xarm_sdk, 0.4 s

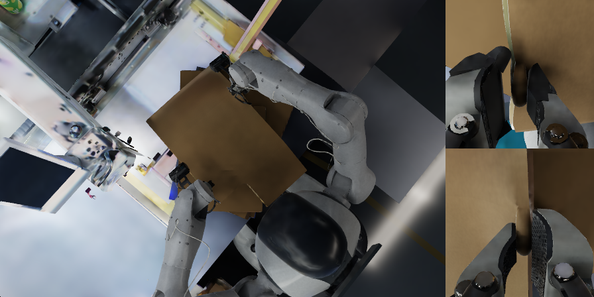R 480 -268 170, 2 10 -99, -17 -98 -11, 9. L 345 87 168, -2 -10 -99, -16 -98 10, 9. Camera 349 -16 1540, 3 -4 -100, -77 -64 0
right.set_servo_cartesian([480.0, -267.5, 170.4, -173.9, -0.4, -9.6])
right.set_gripper_position(64)
left.set_servo_cartesian([345.4, 87.2, 167.6, 174.1, 0.1, -9.2])
left.set_gripper_position(65)

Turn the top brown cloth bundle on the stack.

right.set_servo_cartesian([488.8, -234.1, 169.7, -174.0, 0.0, 2.3])
right.set_gripper_position(0)
left.set_servo_cartesian([285.1, 83.0, 168.3, 174.0, -0.3, 2.0])
left.set_gripper_position(0)
